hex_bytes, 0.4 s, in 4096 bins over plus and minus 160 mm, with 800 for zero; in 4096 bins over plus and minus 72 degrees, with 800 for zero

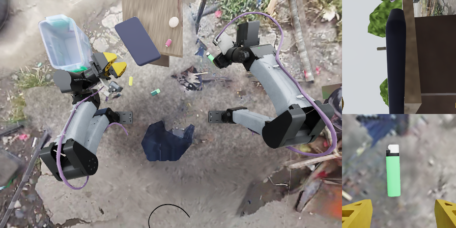R 241 640 260, -16 91 37, 72 -15 68, 52. L -202 505 182, 89 -3 46, -1 100 7, 92. Camera 725, 0 100 -4, 100 0 0

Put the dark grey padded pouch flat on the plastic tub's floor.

8027FD80180380280071A8057FC80180380480300D
